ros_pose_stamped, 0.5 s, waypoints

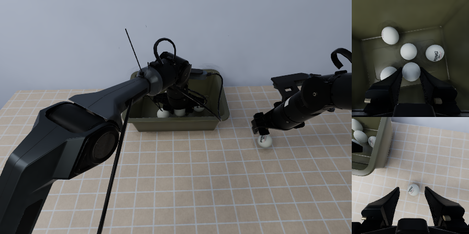R 396 -212 79, 42 9 -90, 22 -98 1, 65. L 501 23 40, 35 -5 -94, -16 -99 -1, 39. Camera 15 23 519, 69 2 -72, 0 -100 -2
right_pose: {position: {x: 0.3964, y: -0.2116, z: 0.0793}, orientation: {x: -0.970, y: -0.109, z: -0.218, w: 0.019}}
right_gripper: {position: 0.0652}
left_pose: {position: {x: 0.5011, y: 0.0229, z: 0.0398}, orientation: {x: 0.981, y: -0.079, z: 0.178, w: 0.011}}
left_gripper: {position: 0.0386}

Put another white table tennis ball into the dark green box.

right_pose: {position: {x: 0.3931, y: -0.2141, z: 0.0717}, orientation: {x: -0.971, y: -0.114, z: -0.209, w: 0.020}}
right_gripper: {position: 0.0664}
left_pose: {position: {x: 0.5064, y: 0.0178, z: 0.0412}, orientation: {x: 0.978, y: -0.084, z: 0.189, w: 0.015}}
left_gripper: {position: 0.0345}
